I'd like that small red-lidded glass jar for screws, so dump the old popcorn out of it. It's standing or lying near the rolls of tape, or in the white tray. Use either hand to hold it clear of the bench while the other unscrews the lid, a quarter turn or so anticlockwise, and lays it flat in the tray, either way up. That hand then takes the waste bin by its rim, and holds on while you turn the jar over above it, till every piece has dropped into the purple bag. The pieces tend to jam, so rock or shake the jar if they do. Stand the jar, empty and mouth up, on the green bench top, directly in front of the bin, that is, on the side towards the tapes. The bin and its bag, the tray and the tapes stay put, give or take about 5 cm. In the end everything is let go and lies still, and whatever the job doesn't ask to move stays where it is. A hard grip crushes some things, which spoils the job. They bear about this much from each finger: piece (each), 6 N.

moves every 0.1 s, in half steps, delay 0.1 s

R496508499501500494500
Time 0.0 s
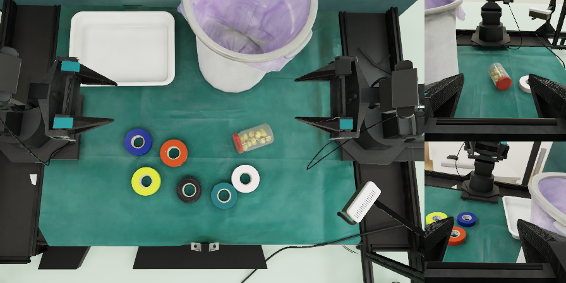C581 R545627290400501500500490599067 L459630289600506498498498400068

R492514497500500486500
R487530494501498470500
R480538488501496458500
R479552482504494444500
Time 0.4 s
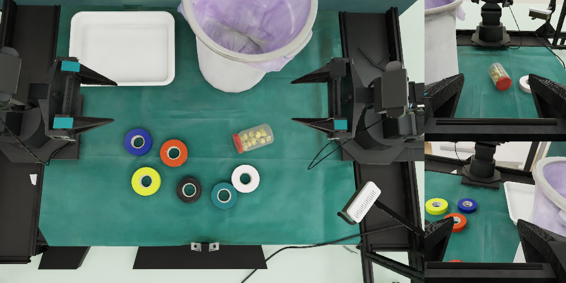C581 R543633290402519500498490600067 L459630289600506498498498400068

R481560480505492436500
R485560481505492434500
R487560481506492432500
R487558480506492432500
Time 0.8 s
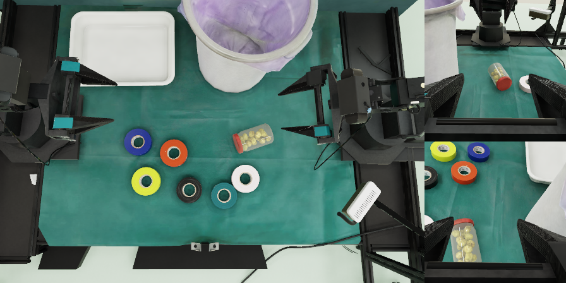C581 R541646287418558498491491599067 L459630289600506498498498400068

R487558480508492430500
R485554481508492432500
R483552483508494432500
R480550484510494433500
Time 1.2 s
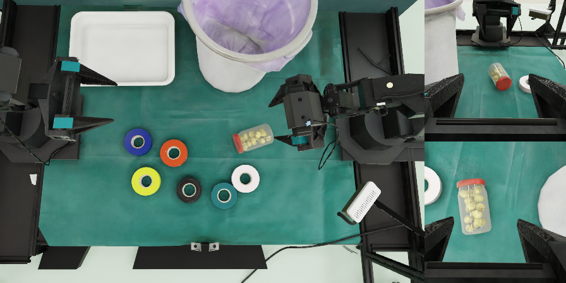C581 R540659285452588498483493598067 L459630289600506498498498400068

R480550484510492433500
R482550487510492433500
R480548488509494435500
R484542489508494441500
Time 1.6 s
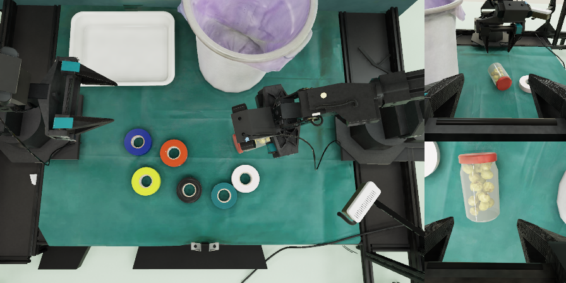C581 R537670283495600502479497598067 L459630289600506498498498400068

R486538489508494444500
R489520492505492462500
R491508492502494476500
R493494493501496492500
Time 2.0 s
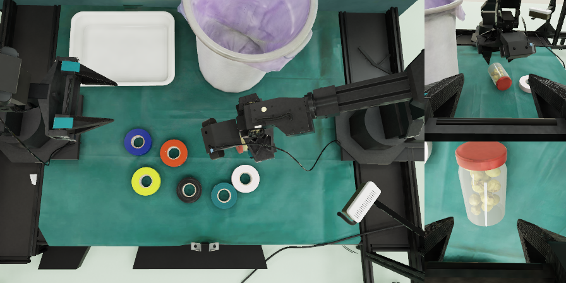C581 R536678283524597506477500597067 L459630289600506498498498400068

R493486493
R493484493
R493484495
R493482495
R495484495
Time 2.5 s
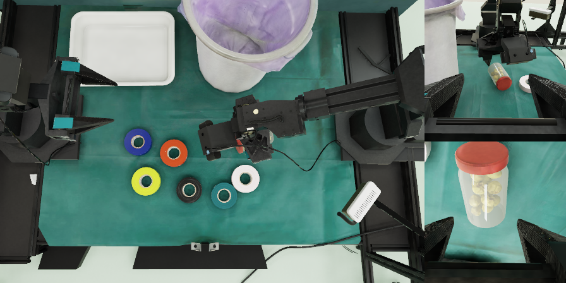C581 R536678282525597506476500597067 L459630289600506498498498400068

R495486495
R496488497
R496488499
R498492500
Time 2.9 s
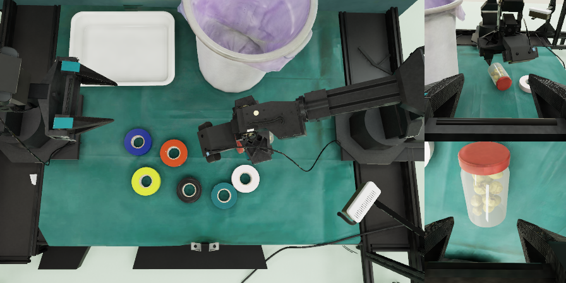C581 R535677282524597506475500597067 L459630289600506498498498400068

R500496500
hold
hold
hold
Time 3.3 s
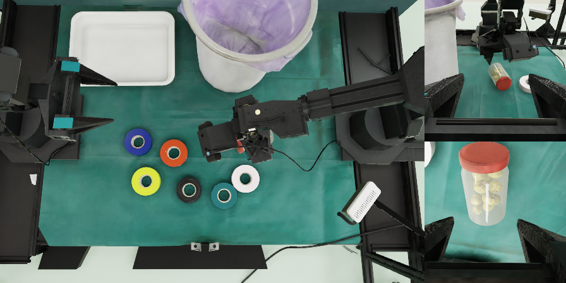C581 R535676282524597506475500597067 L459630289600506498498498400068

hold
R502506500500498500500
R504514501500496500500
R512534502498492498500
R520550503499490496500
R523564506501490496500
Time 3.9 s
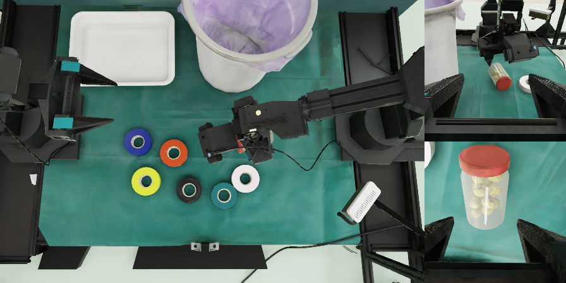C581 R535679282522597506471500596067 L459630289600506498498498400068

R527574507501492494500
R525568506501496494500
R523562506501498494500
R519548505501500494500
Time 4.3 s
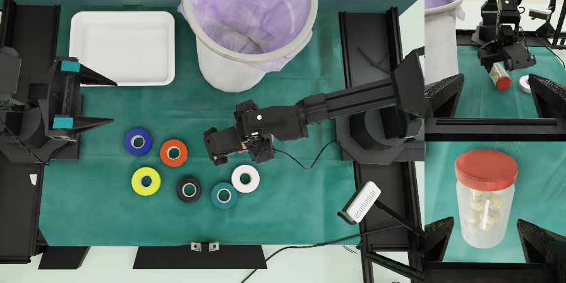C581 R538688283521598507467500595067 L459630289600506498498498400068

R517540505501500494500
R516528503501502494500
R514520502501502494500
R514518502501502492500
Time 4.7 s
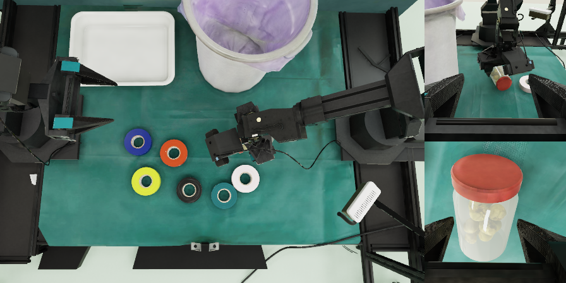C581 R538691283521598507467500594067 L459630289600506498498498400068

R514518502501500492500
R514516502501500494500
R512514502
R510512502
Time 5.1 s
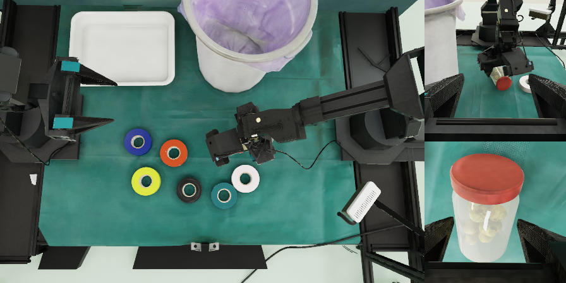C581 R539692283522597508467500594067 L459630289600506498498498400068

R508506501
R506504501
hold
hold
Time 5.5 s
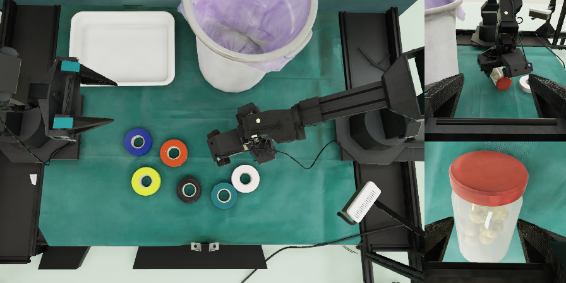C581 R540693283523597508467500594067 L459630289600506498498498400068

hold
hold
R502502500500502498460
R502500500498502500460
R500500498498502500460
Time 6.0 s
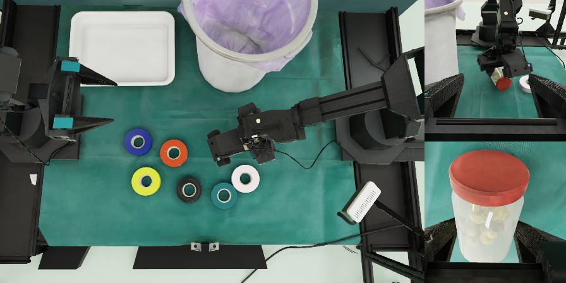C581 R540693283523597508467500594055 L459630289600506498498498400068

R502502500498502500460
R502502500500502500460
hold
R496490499 L502502500503500507500
R496480499 L506504499506500511500
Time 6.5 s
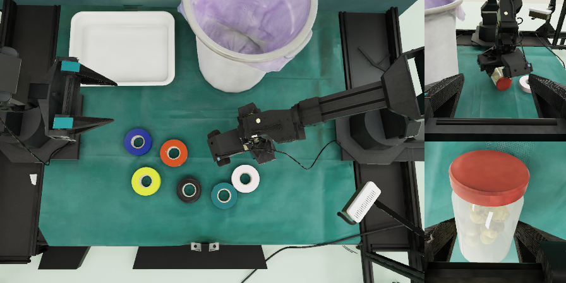C581 R540693283523597508467500595055 L459631289600508498498498400068

R478466500498504512490 L511504496514504525500
R453450500496506524490 L515504495518506538500
R410442503494510548490 L513510494523508553500
R379442505491514563490 L509508493528512560500
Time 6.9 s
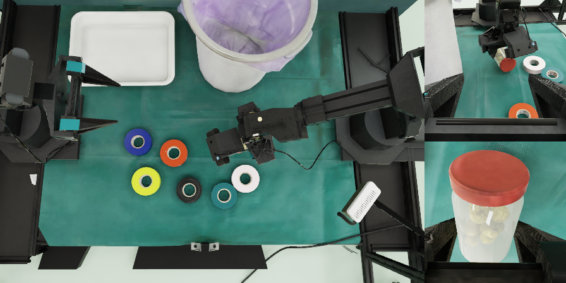C581 R535689283515599506470499595055 L461633289595530498496507400068

R357446507489516577490 L505508493529516564500
R346446510488518583490 L501508492529518566500
R342444509487516587490 L501506492525520567500
R344444509486516589490 L503504492523522567500
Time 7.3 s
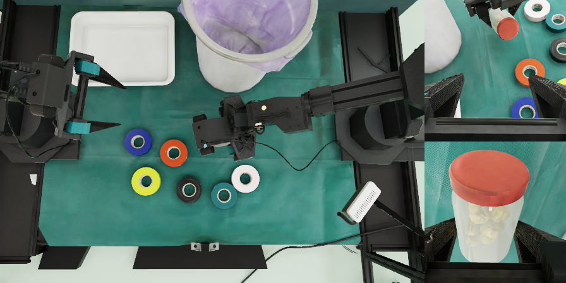C581 R511684284470595499481494598055 L461637288574567498479520404068

R348444510487516587490 L505504493521524567500
R350450510485514585490 L506504491519526566500
R350454510486512583490 L506504491517528568500
R344448511485512585490 L504504490515528568500
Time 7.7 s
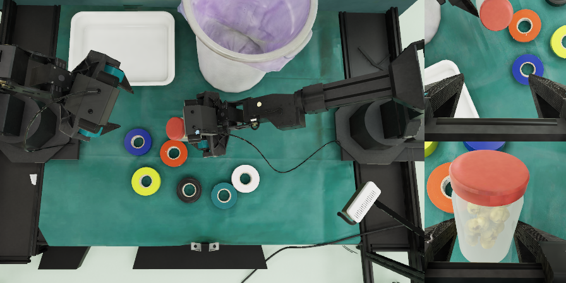C581 R486678284428569497492496600055 L462640287538592499457517412068

R354444513486510579490 L503500492510528559500
R370442512489508573490 L501498492507526554500
R407448510492504556490 L501492494504518537500
R437456511495504542490 L499490496502512525500
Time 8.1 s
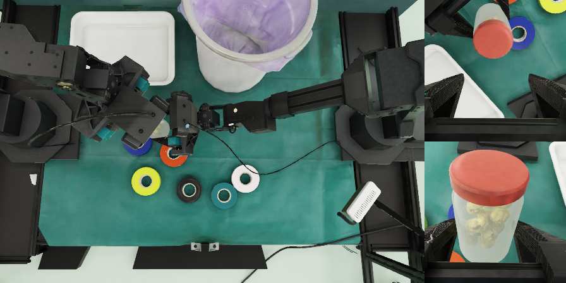C581 R464674285407536498498501600055 L463642287504600501441503420068

R464462510498502524490 L499488496500508510500
R479466506500502514490 L499488496
R485470505500502510490 L501486494
R487470506498502510490 L499486494
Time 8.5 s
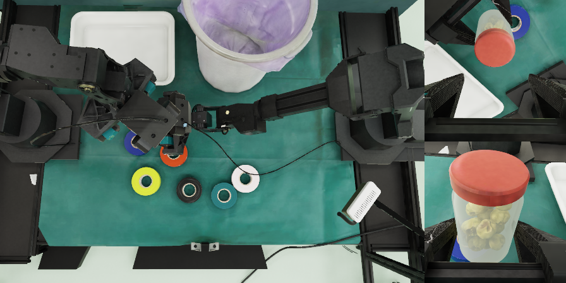C581 R461673286404529498499502600055 L463642287498600502439500421068

R489470504499500508490 L499486496
R489470504501500508490 L498488498
R491474507501500506490 L498490498
R495478503 L498492500
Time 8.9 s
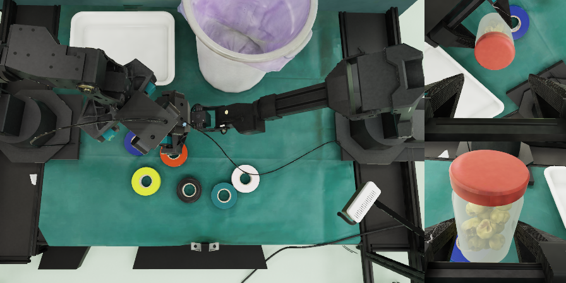C581 R460671286404527498498502600055 L463641286498600501438500422068

R495484503 L498496500
R498486502
R498488500
R500490500
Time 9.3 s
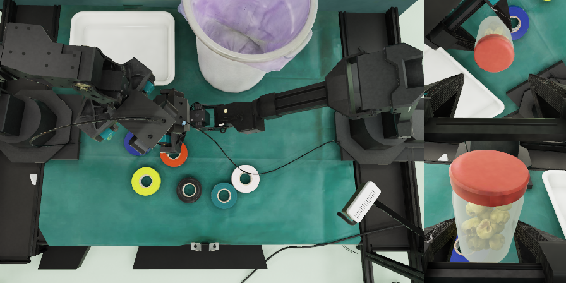C581 R460670287404526498498501600055 L463640286499600501438500422068

R500492500
R500492500
hold
hold
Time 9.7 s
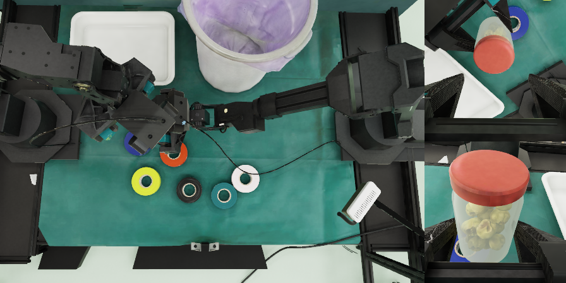C581 R460669287403526498498502600055 L463640286499600501438500422068

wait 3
L500508500
L500514502
L497534506
L497552508502500500500
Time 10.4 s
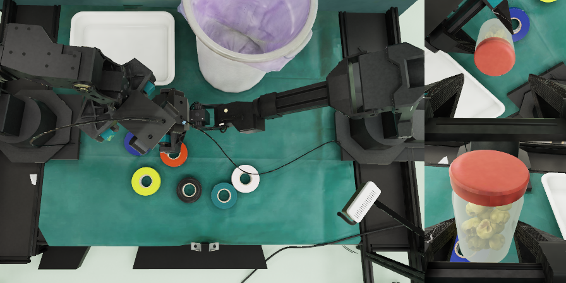C581 R460669287403526498498502600055 L463642286500600501438501422068

L496560510
L494558509
L494544509
L494532509
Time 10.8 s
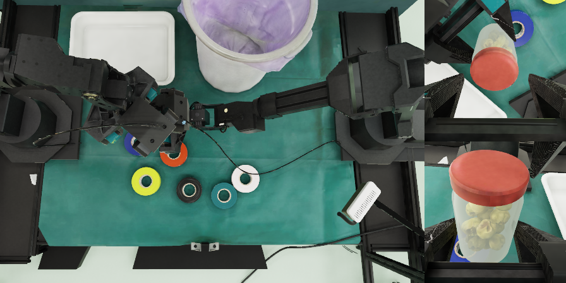C581 R460669287403526498498502600055 L463651287501600502437502423068

L496520510
L496512510
L496510510
L496508510
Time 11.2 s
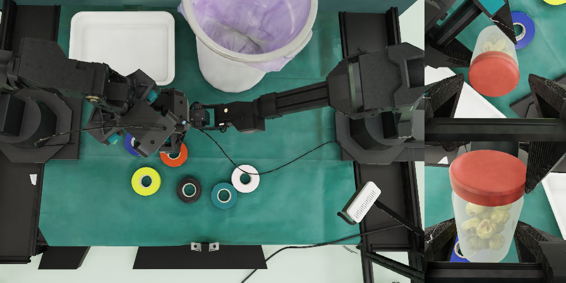C581 R460669287403526498498502600055 L463652287501600502437502423068

L496508510
L494510509
L497506506
L500504502
L500504502
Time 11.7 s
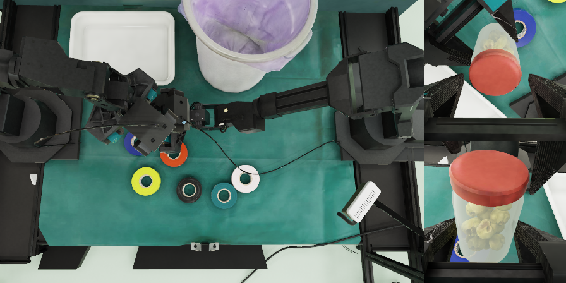C581 R460669287403526498498502600055 L462653288500600502438501422068

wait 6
L500500500500500500460
L500500502498498500460
L500500502498498500460
L500500502500500500460
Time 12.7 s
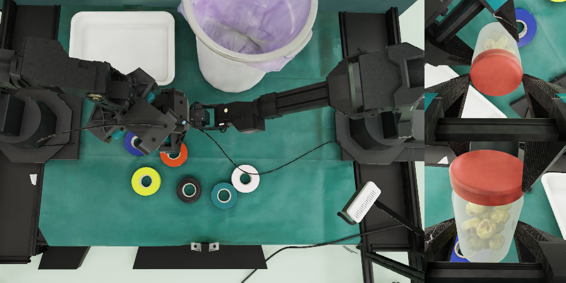C581 R460669287403526498498502600055 L462653288500600502437501422054

L500500500500500500460
hold
L500500500500490500490
L500500500500480500490
L500500500500454500490
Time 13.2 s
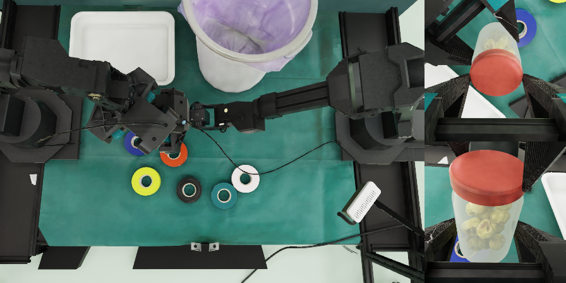C581 R460669287403526498498502600055 L462653288500600502441501419054

L500500500500434500490
L500500502500416500490
L500498502500404500490
L500496502500400500490
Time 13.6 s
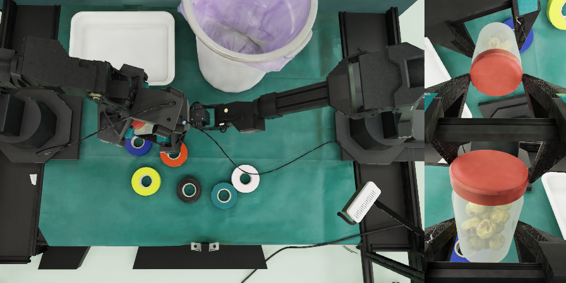C581 R460669287403526498498502600055 L462653288499600501489501401054

L500498502500400500490
L500498502500402500490
L500498502500402500490
L500494502500404500490
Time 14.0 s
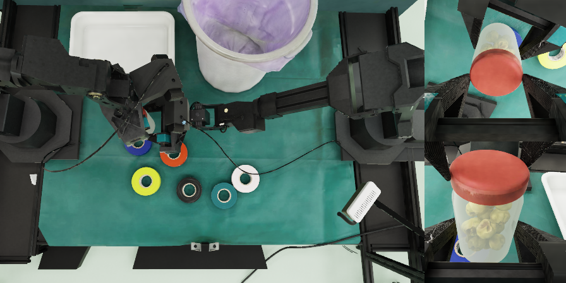C581 R460669287403526498498502600055 L462653288499600501552501415054

L500490500500408500490
L499476508500424500490
L500462514500438498490
L496456544500448498490
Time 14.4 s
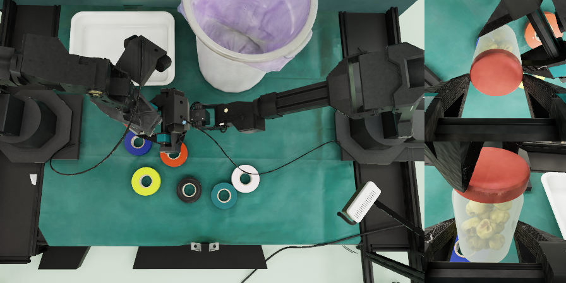C581 R460669287403526498499502600055 L462652288498600499587502451054

L494456572503454496490
R499498496 L490488602503452494490
R501500496 L488518616503450492490
R499498496 L486560615503454494490
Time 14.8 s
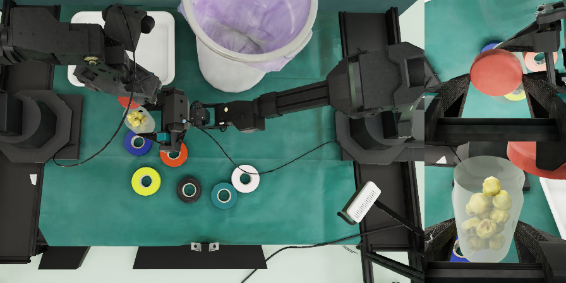C581 R460669287403526499499502600055 L461650304499600499598500479054

R499498496 L483588607503458496490
L485606599500462500490
L485614595500464502490
R501500496 L486616593499466504490
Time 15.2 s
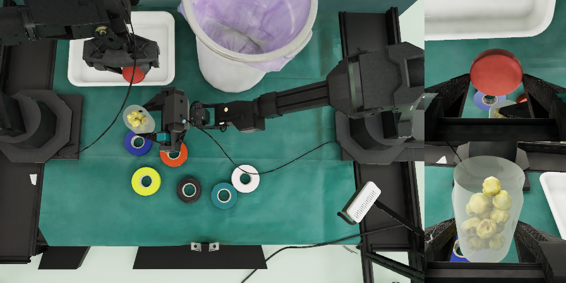C581 R460669287403526498499502600055 L458667322501600500600499504054

L486612591499468504490
L489606573499474504490
L490600555500480502490
L491584527500490502490
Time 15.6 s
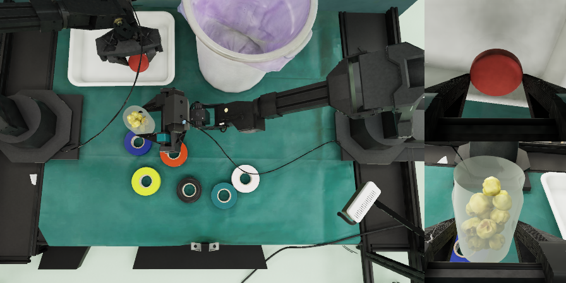C581 R460669287403526498499502600055 L456687336499600499598501521054

L496566511
L498540502
L498524500
L498510500
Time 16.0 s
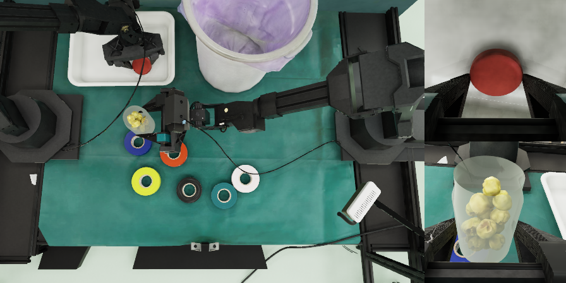C581 R460669287403526498499502600055 L456695338499600499597501523054

L498506500
L498506500
L498504500
L498506500500500502514
L498506498500500502513
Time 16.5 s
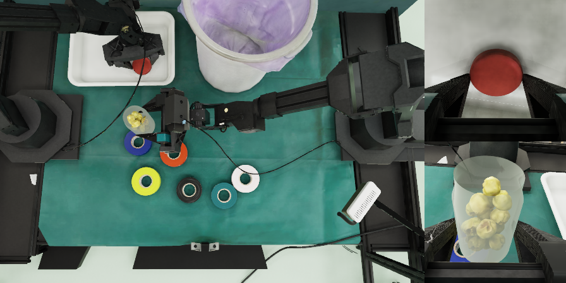C581 R460669287403526498499502600055 L456695338499600499597501523055

L498506500500500502511
hold
hold
hold
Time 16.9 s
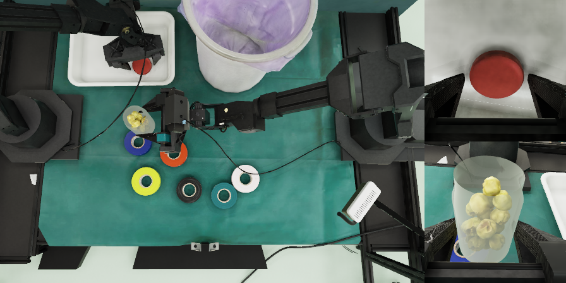C581 R460669287403526498499502600055 L456696338499600499597501523066

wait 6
L500486498
L502474498
R502492498506498499490 L511436496501496494500
R507482497513496496490 L525402496502492486500
R524454492528490491490 L541368489502488478500
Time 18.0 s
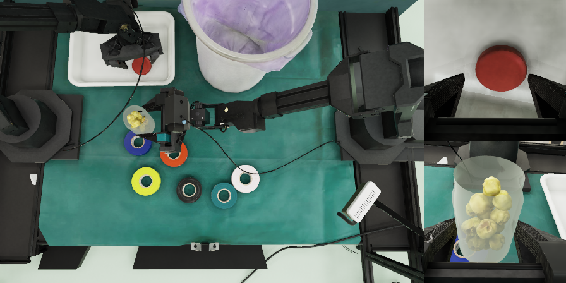C581 R460668287403526498498498600055 L455689337499600498597502526067

R537436486541486485490 L548352482501486472500
R559412486552480483490 L547344474502486468500
R576404483554478479490 L546342469502488464500
R592398494546482480490 L542342467503492462500
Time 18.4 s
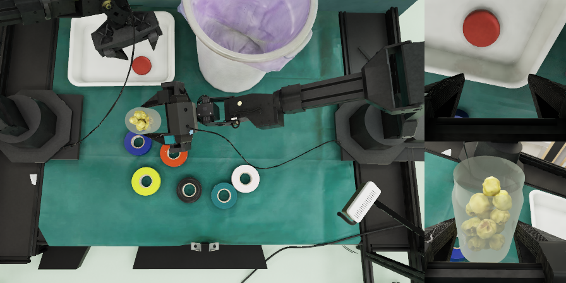C581 R469652285407535497485468594055 L462665334514599499592487536067

R604402500536486482490 L542340467501494462500
R608408509517494487490 L548342468496494465500
R610414521506502491490 L554344469494494466500
R610420531490510496490 L570358472489492472500
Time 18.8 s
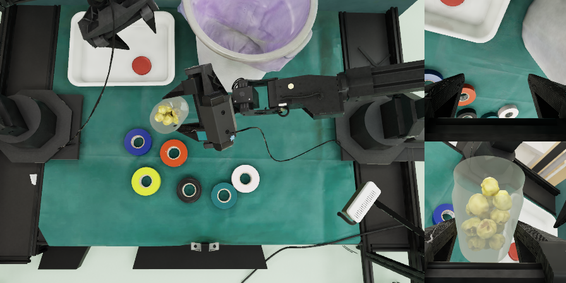C581 R488631285409541497477456587055 L469640330533594499586470542067

R609424541480518500490 L584368474484492477500
R606426555469526505490 L598406476478494488500
R603430559462530508490 L609436480472496497500
R603434561459532511490 L601480481476496500490
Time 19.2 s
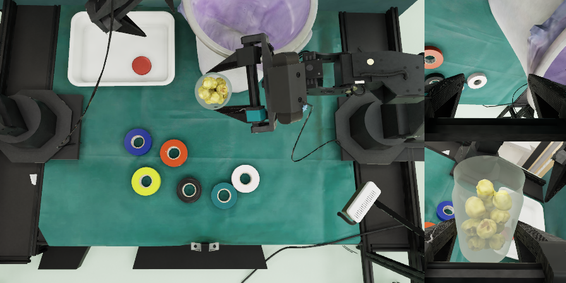C581 R509612292406535502491470595055 L484623327540591490580471552067

R603438561457534513490 L587510481482498501490
R594452555461530512490 L564530481490500500494
R583462549466526510490 L548536480
R553484536475520504490 L533526483
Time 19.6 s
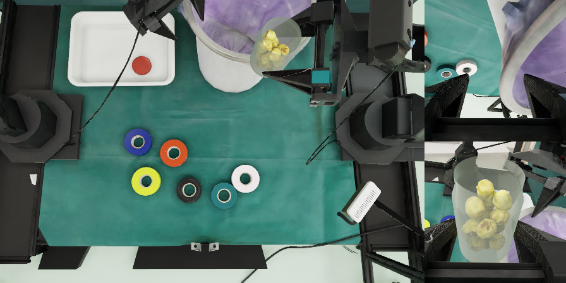C581 R529597300403524511510495599055 L496629325538591484579477556057

R530500526484514499490 L521518485
R504518515493508495490 L512508488
R488526512495504491490 L508500491
R480534511498502489490 L506496491498502498460
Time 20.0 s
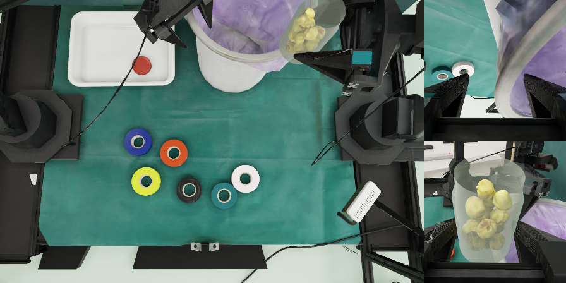C581 R535593302403520515515502599055 L498631324539591484579476556057

R478534510498502489490 L506496491498502498460
R478532510498502489490 L506494491499502496460
R478532510498502489490 L504494490500502498476
R482524509499502492490 L501496494500502500483
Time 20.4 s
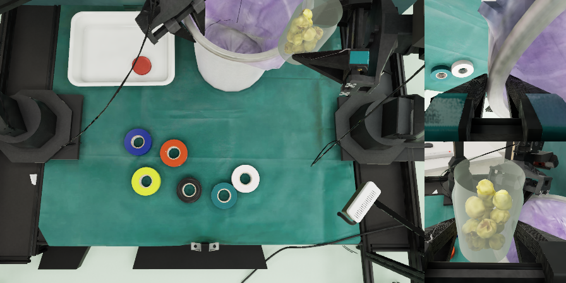C581 R533595303404523515516503599055 L499631324540590484579476556016

R489514504 L501496494500504498484
R496508501 L499496496500502500484
L499498496
L501498496
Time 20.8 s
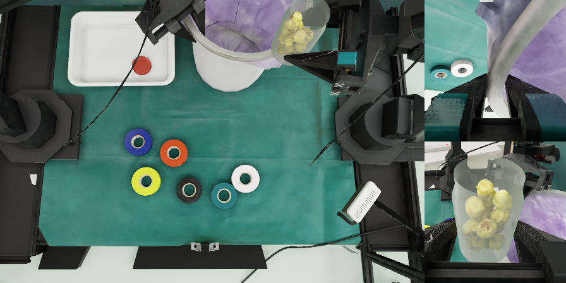C581 R532597303404525515516502599055 L499631324539590483579476556016

L501496496
L501498496
hold
L500496498
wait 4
R493498505491504503490
R488496510483506505490
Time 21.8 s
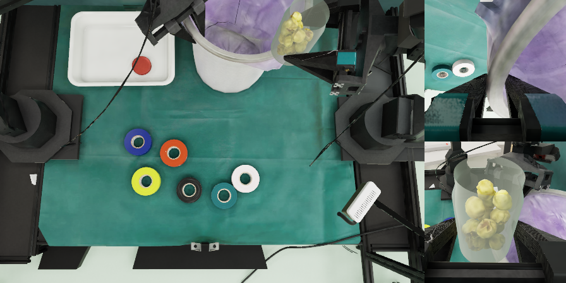C581 R532597303405525515517504599055 L499631323539591483580476556016

R472494523466514510490
R457488535447522515490
R445482549431528522490
R439482558425532525490
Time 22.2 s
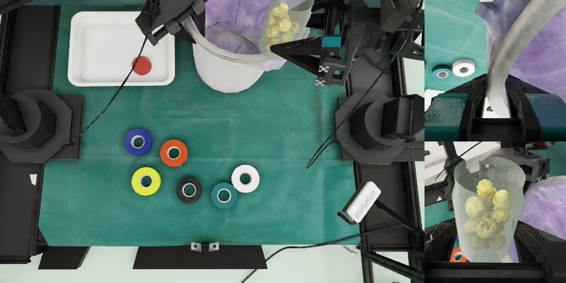C581 R525599309405525519528535589055 L499631323539591483580476555016

R440482565420534529490
R442482563422532531490
R454484553421528533490
R466482543421526535490
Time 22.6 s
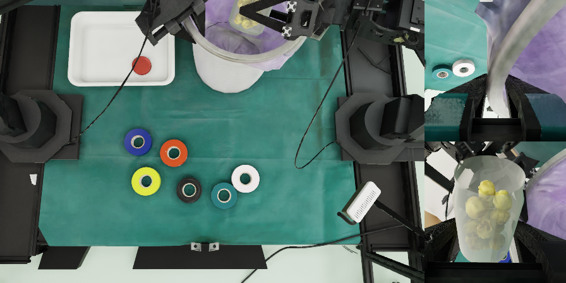C581 R515599320407523528534580550055 L499631323539591483580476555016

R481476527419522535490
R489474516420520537490
R494474511420518537490
R496474510420518537490
